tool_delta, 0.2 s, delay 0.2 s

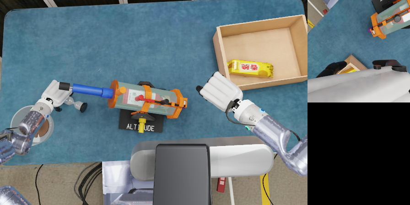R 185 803 160, 0 100 0, -81 0 59, 49, tips -32 71 150, -33 133 148, -39 82 103, -49 85 83, -67 89 77. L -353 1041 181, 12 96 -27, 43 19 88, 61, tips 40 66 148, 44 138 141, 48 81 97, 58 84 76, 74 85 68. Camera 1124, 0 99 17, 100 0 0

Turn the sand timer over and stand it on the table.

R500500500500500500507t500500500i500500500m500500500 L510496495505487500507t500500500i500500500l500500500
